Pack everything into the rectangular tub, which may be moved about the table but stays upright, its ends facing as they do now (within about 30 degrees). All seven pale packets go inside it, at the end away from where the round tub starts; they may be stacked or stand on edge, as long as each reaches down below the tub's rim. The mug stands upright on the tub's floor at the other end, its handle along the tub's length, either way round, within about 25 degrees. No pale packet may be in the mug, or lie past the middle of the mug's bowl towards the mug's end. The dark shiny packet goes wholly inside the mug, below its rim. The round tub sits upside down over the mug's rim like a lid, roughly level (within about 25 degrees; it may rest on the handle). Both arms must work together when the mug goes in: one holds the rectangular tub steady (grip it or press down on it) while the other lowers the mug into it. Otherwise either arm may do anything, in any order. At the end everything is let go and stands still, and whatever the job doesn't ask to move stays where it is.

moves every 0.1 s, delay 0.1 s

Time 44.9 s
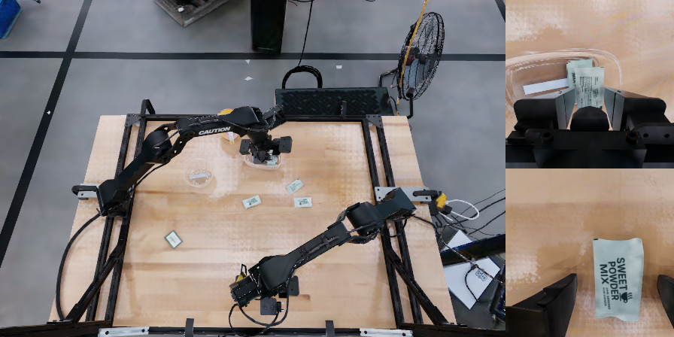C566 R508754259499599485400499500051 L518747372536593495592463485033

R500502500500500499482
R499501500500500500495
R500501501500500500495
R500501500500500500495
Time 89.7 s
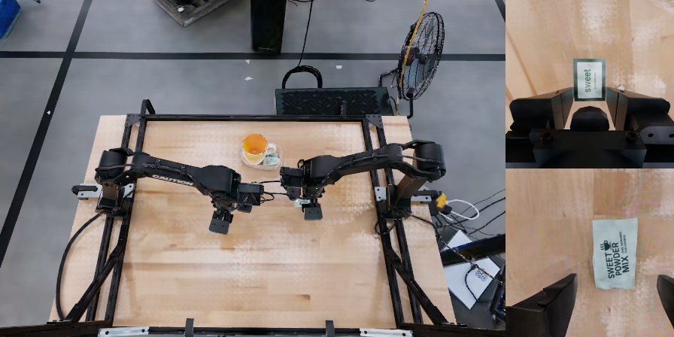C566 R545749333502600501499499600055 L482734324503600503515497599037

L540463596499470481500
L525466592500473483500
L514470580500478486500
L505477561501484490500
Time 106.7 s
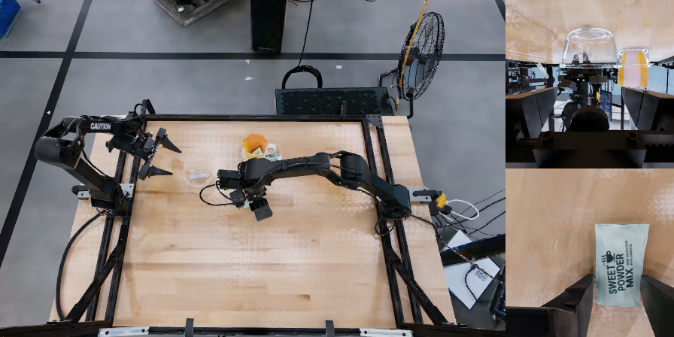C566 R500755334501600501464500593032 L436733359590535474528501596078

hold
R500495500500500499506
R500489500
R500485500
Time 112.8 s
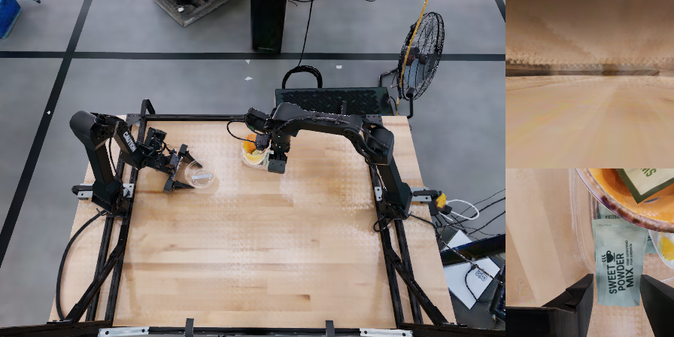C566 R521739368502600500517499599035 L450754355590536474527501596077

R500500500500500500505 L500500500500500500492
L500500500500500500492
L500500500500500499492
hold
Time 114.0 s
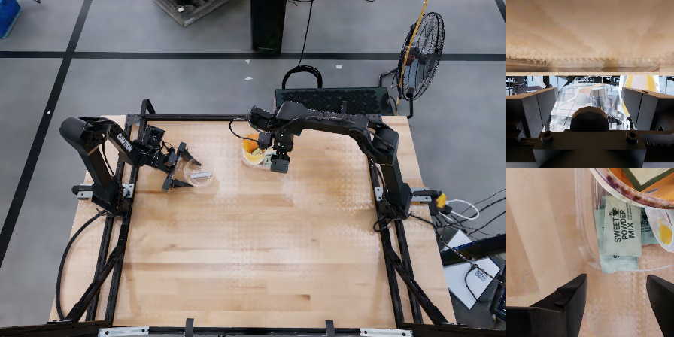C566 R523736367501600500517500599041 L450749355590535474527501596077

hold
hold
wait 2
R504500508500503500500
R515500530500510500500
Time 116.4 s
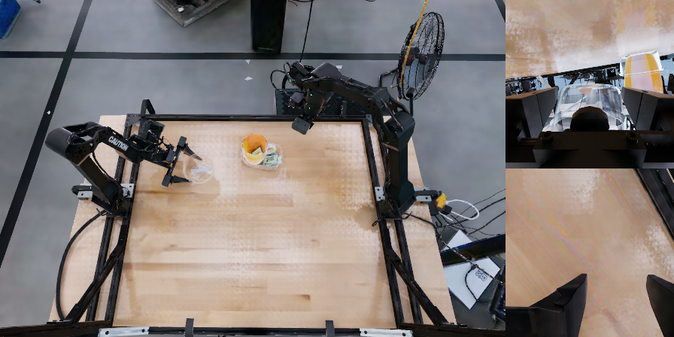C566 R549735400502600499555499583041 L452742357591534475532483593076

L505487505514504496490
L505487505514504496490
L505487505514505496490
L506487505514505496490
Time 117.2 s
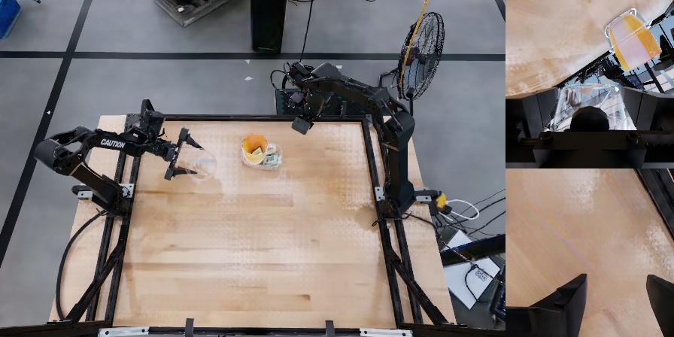C566 R549735400502600499555499583041 L456733361592533477538446575076

L506488505515504496490
L507488506515504496490
L507488506515504496490
L507488506515504496490
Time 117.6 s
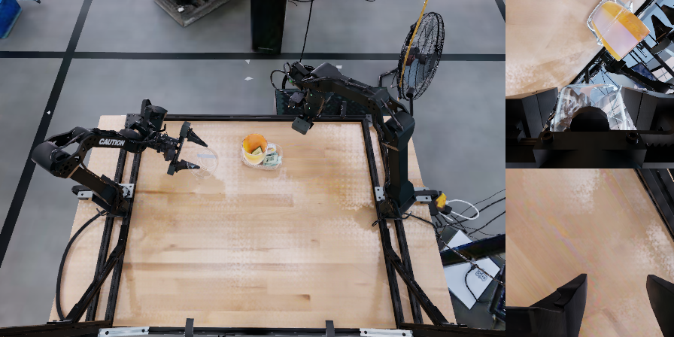C566 R549735400502600499555499583041 L459728363592532478539430560076

L507488505515504496490
L508488505515504495490
L508489506515504495490
L507489506516504495490
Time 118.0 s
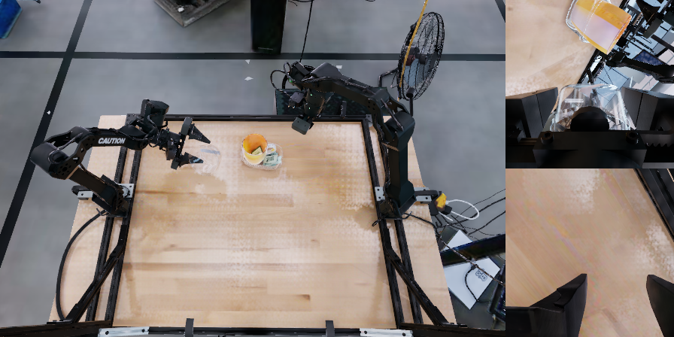C566 R549735400502600499555499583041 L462724365593531479537417542076

L507488506515504495490
L508489505516504496490
L509489505516504496490
L509489505516504495490
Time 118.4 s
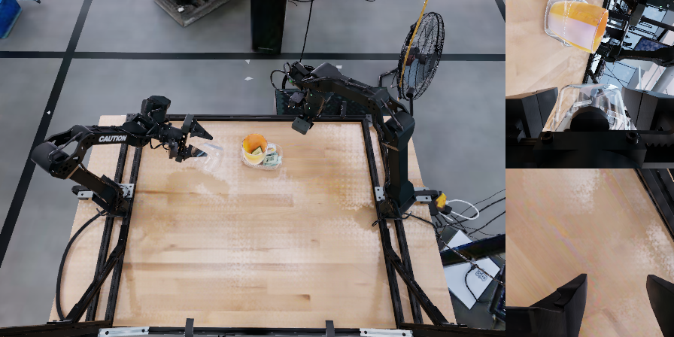C566 R549735400502600499555500583041 L465719368594529480533408521076

L509489506516503495490
L509490506516503495490
L509490506516504495490
L510490505516504494490
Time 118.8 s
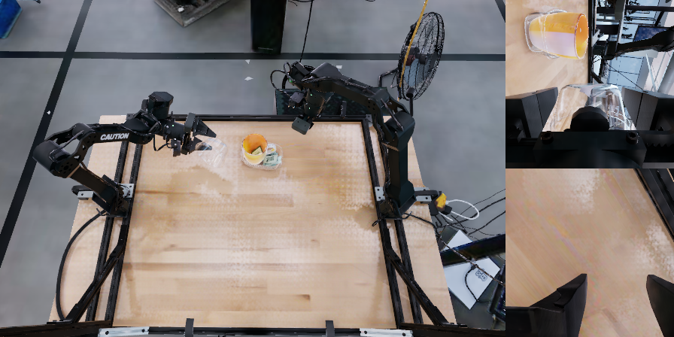C566 R549735400502600499555500583041 L469715370595526481527404499076

L510490505516503494490
L510490504517503494490
L511490505517503495490
L511491505517503494490
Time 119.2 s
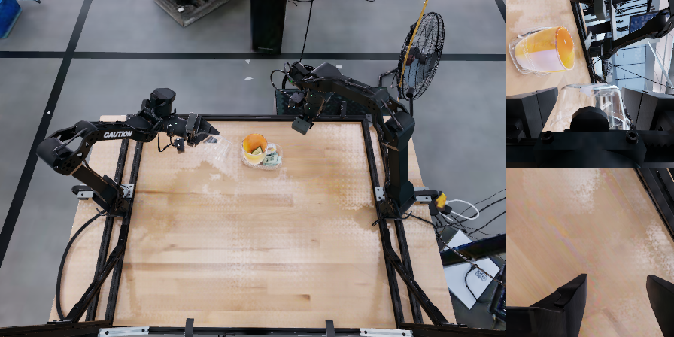C566 R549735400502600499555500583041 L473712372596523482518405475076

L511491505517503494490
L511492505517503494490
L512491504517503494490
L512492503517503493490
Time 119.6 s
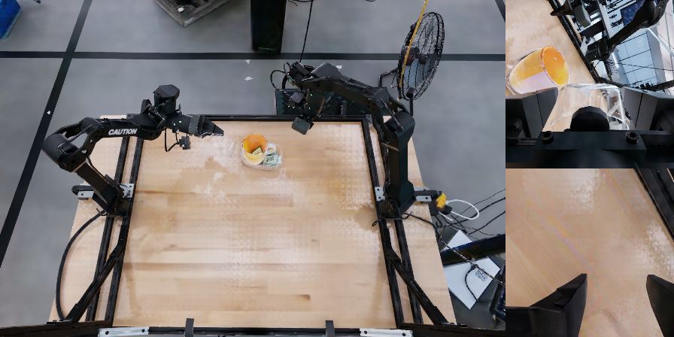C566 R549735400502600499555500583041 L477708374597519482508412453076

L512493504518502493490
L512494505518502493490
L513493504518502493490
L513493503518502492490
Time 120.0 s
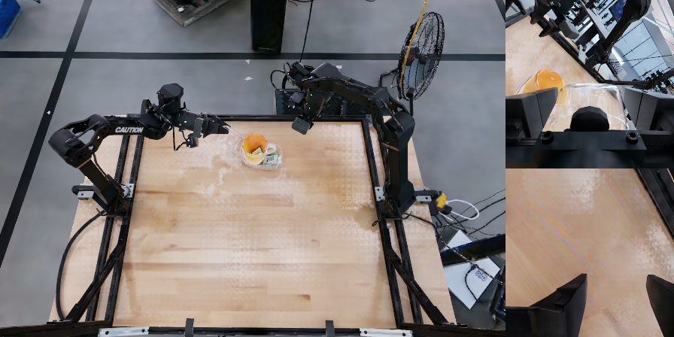C566 R549735400502600499555500583041 L482706376598513482498426433076

L514495502518502492490
L514496502518502492490
L513496501518501492490
L508498501511501495490
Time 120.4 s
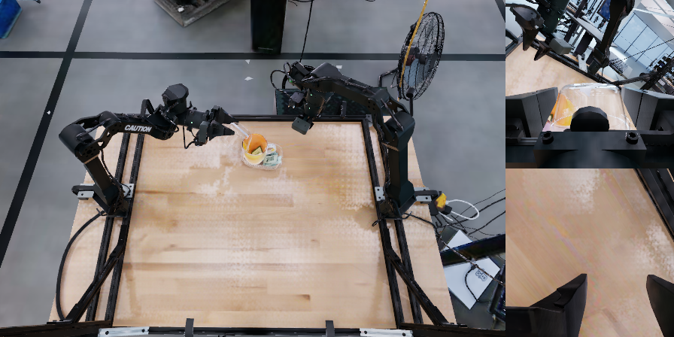C566 R549735400502600499555500583041 L488704377598507482488445417076

L508498501510501495490
L509499502511500494490
L508499500512501494490
L508500500511501494490
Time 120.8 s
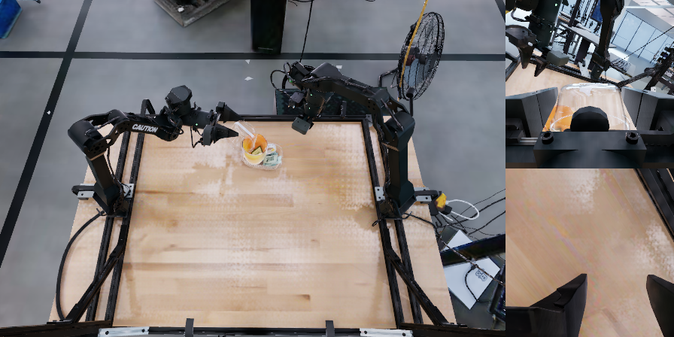C566 R549735400502600499555500583041 L491703377598502481483460410076

L508500499510500495490
L507500499509500495490
L506500499508500496490
L505501500507500496490
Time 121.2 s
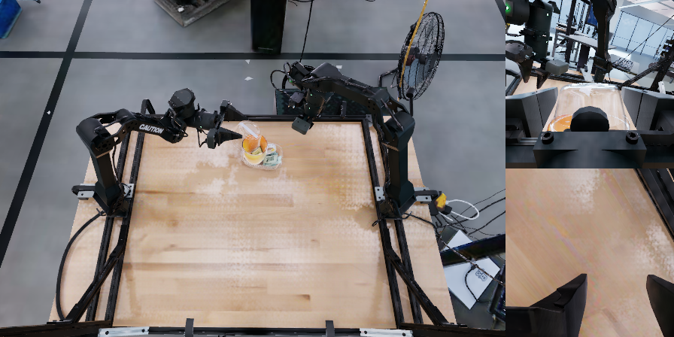C566 R549735400502600499555500583041 L494703377598498480480474406076

L505501500507500496490
L505502499506500496490
L505501499506500496490
L505502499506500497490
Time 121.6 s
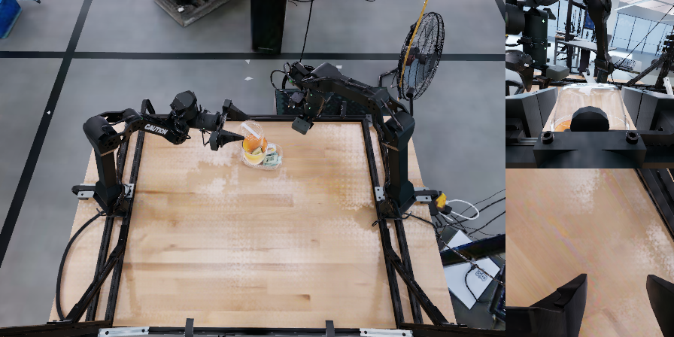C566 R549735400502600499555500583041 L496704376598494479479483404076

L504501499506500497490
L504502500504500497490
L504502499503501498490
L503502500503501498490
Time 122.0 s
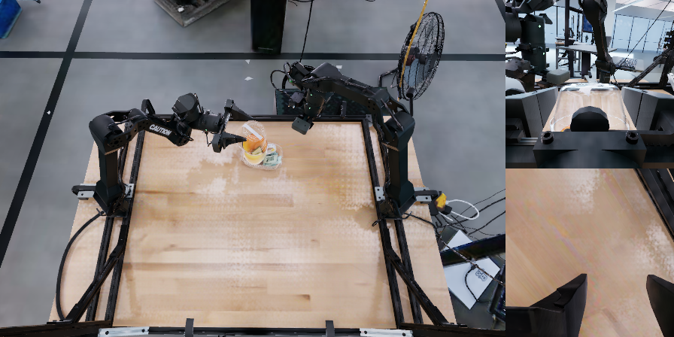C566 R549735400502600499555500583041 L498705376597492478478491403076

L504503499503500498490
L504503498503500497490
L504502499503500497490
L503501500
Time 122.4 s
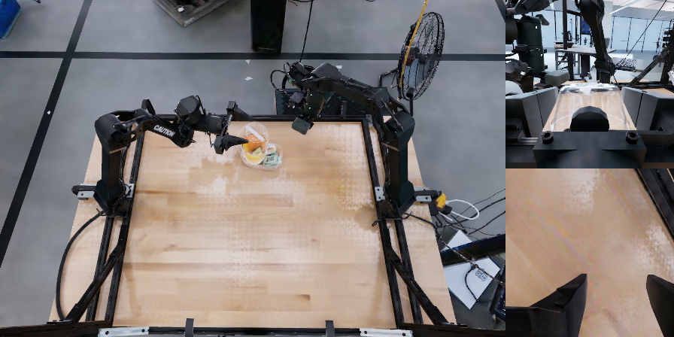C566 R549735400502600499555500583041 L499706375597490477477495403076

hold
hold
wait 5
L500506500
L501512501
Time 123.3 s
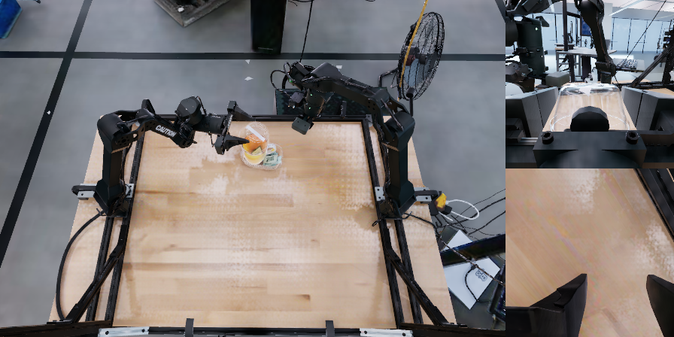C566 R549735400502600499555500583041 L499706376597489478477497403076

L501515501
L501509501
L501509501
L500513501
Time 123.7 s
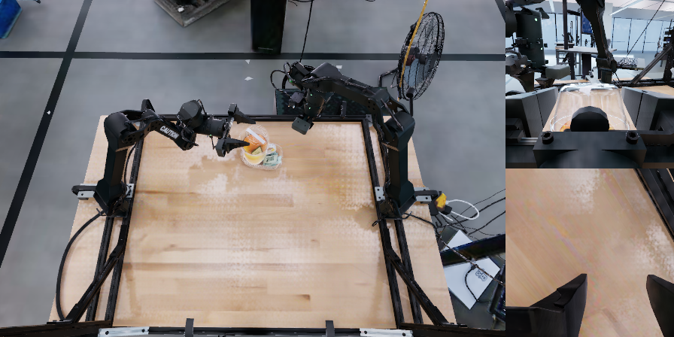C566 R549735400502600499555500583041 L500711376597489478477497403076

L500513500
L500510499
L500508499
L500509500
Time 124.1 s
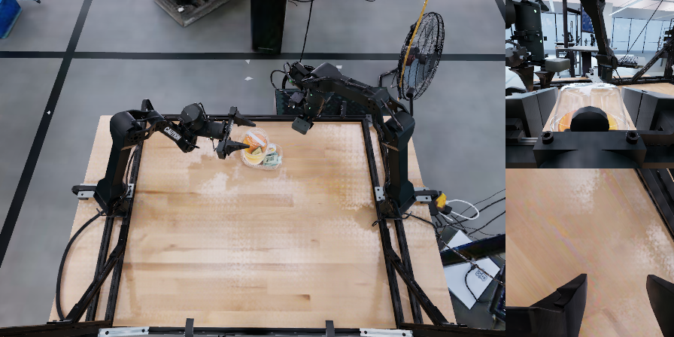C566 R549735400502600499555500583041 L500715376597489478477497403076

L500508500
L500505500499500500514
L500503500
hold
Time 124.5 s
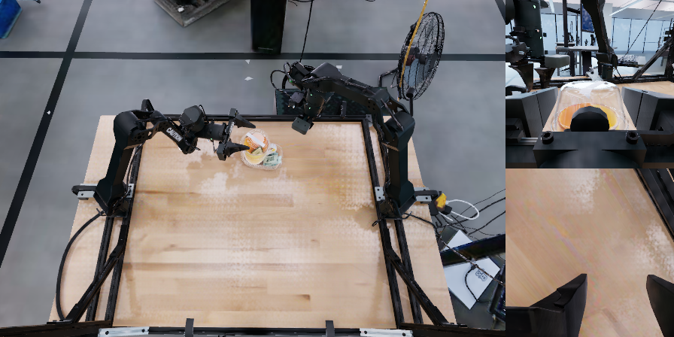C566 R549735400502600499555500583041 L500717376597488478477497403078

hold
hold
hold
L494500501
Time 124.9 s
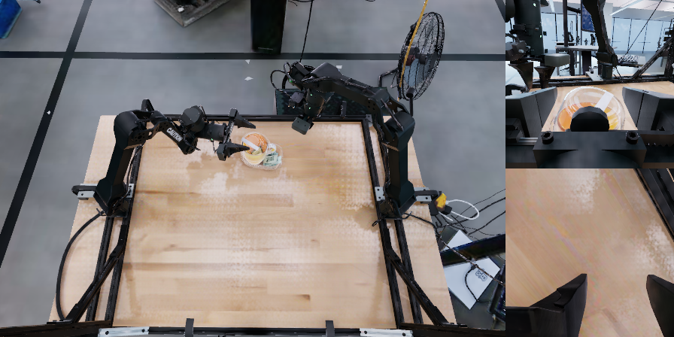C566 R549735400502600499555500583041 L500717376597488478477497403078

L489499502
L486497503
L487497503
L489494502
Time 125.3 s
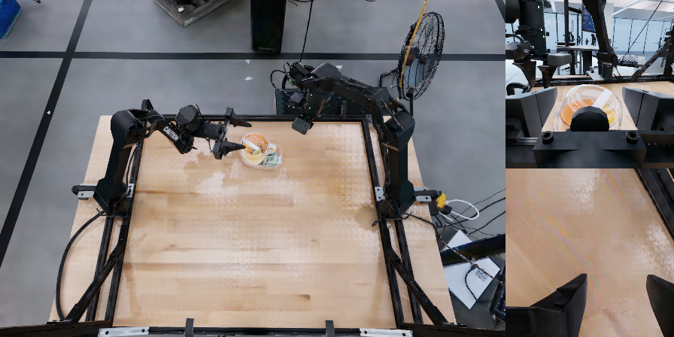C566 R549735400502600499555500583041 L496717377597489478478496403078

L490491502
L490488502501500501500
L492490502
L493490501
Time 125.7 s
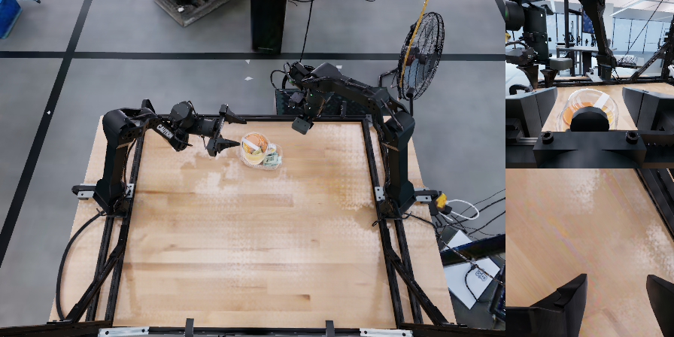C566 R549735400502600499555500583041 L492713378597489478477496403078

L492488501
L491487502
L493489502
L496494501
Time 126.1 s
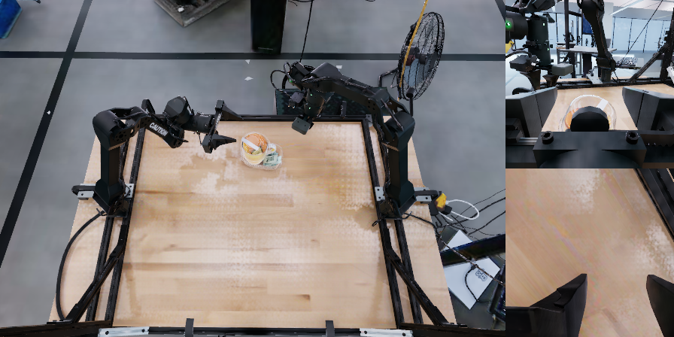C566 R549735400502600499555500583041 L489709379597489478477496403078

L499498500
hold
hold
hold
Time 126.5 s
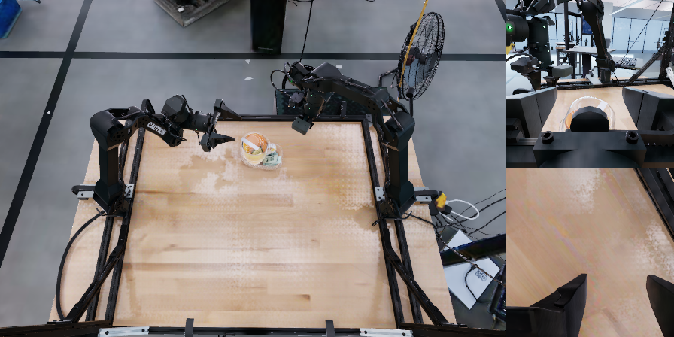C566 R549735400502600499555500583041 L488708379597489478477496403078

hold
hold
hold
hold
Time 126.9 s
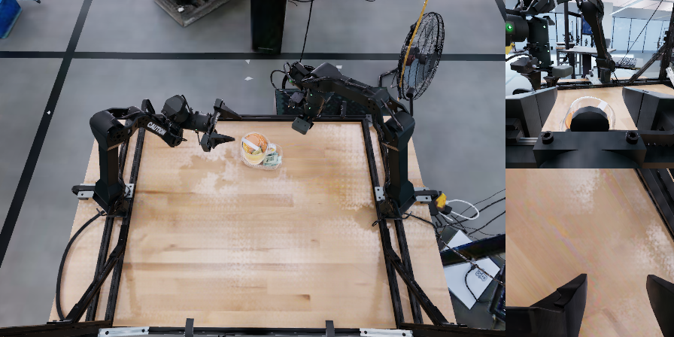C566 R549735400502600499555500583041 L488708379597489478477496403078

hold
hold
hold
hold
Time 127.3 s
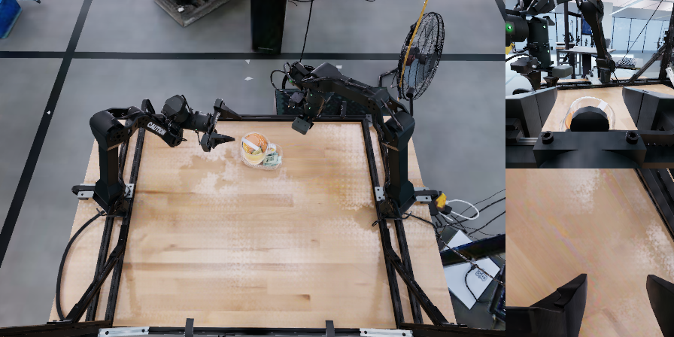C566 R549735400502600499555500583041 L488708379597489478477496403078

hold
hold
hold
hold
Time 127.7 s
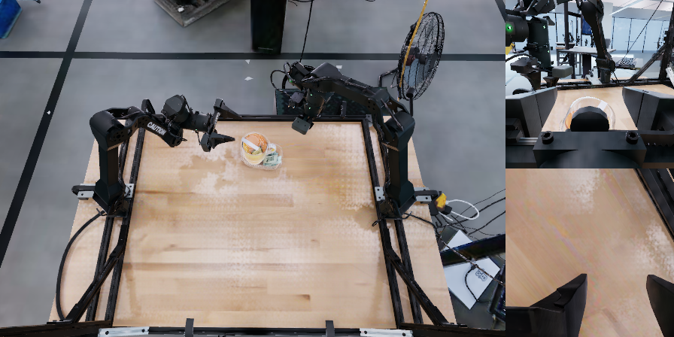C566 R549735400502600499555500583041 L488708379597489478477496403078

done
